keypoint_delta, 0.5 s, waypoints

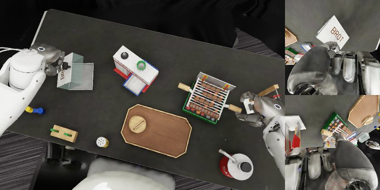R 363 834 180, -31 94 15, -43 0 -90, 42, tips -45 -76 202, -41 -125 201, -17 -80 100, 3 -81 93, 21 -87 83. L -318 839 348, -1 100 0, 0 0 100, 0, tips -27 99 189, -28 104 190, -12 80 100, 7 81 93, 26 87 83. Camera 972, 0 96 26, 100 0 0

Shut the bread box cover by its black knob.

R500500500502500504498500496t500499500i500500500 L528503500500500499500500499t500500500i500500500r500500500
